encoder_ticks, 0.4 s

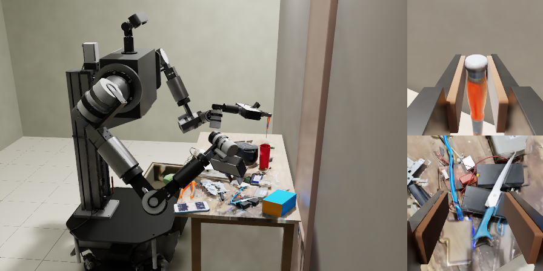R joints 135 -73 -118 -93 52 94 -21, 493 -185 127, 27 46 -84, 87 -49 0, 39. L joints -116 -96 154 -93 57 99 -72, 643 263 295, 88 41 -24, 43 -91 0, 14. Camera 529 -1771 913, -10 93 -34, 99 11 0
3581,1216,700,993,2636,3114,1805,39,729,953,3804,986,2692,3176,1224,14

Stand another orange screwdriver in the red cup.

3581,1216,700,993,2636,3114,1805,40,775,936,3774,1005,2738,3133,1223,9
